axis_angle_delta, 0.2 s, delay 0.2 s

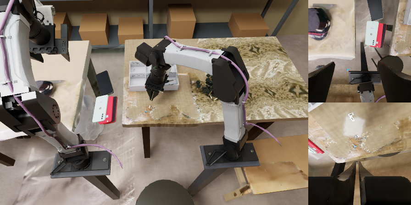R 244 9 87, 6 7 -100, -42 -90 -9, 5. L 278 349 304, 47 2 -88, 2 -100 -1, 87. Camera -240 40 777, 55 -4 -83, -6 -100 1

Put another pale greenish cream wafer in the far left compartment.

right position: 5.8 1.4 1.5; rotation: 0.09 -0.65 0.76 11.5; gripper: 0.0
left position: 0.0 0.0 0.0; rotation: 0.36 -0.65 -0.67 0.1; gripper: 8.7
